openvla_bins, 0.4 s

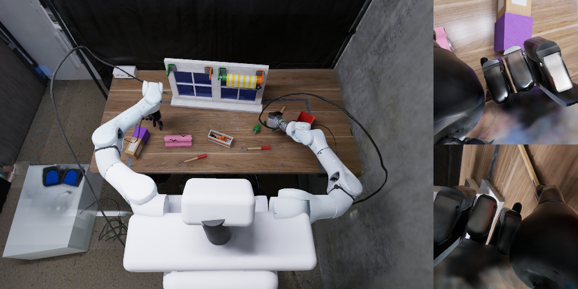R 334 -129 1472, 36 -23 91, 87 42 -23, 33, tips -23 -140 244, -22 -183 245, -5 -142 145, 20 -138 143, 37 -147 131. L -323 -92 1384, 1 93 37, -64 -28 71, 71, tips -51 126 233, -52 210 231, -20 155 132, 0 156 130, 15 166 116. Camera 1308, -2 -46 -89

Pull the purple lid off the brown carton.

128 128 128 128 128 128 96 128 128 128 128 128 128 128 128 128 128 128 128 128 128 128 52 137 121 130 58 106 204 128 127 128 128 129 128 128 128 128 128 128 128 128 128 128
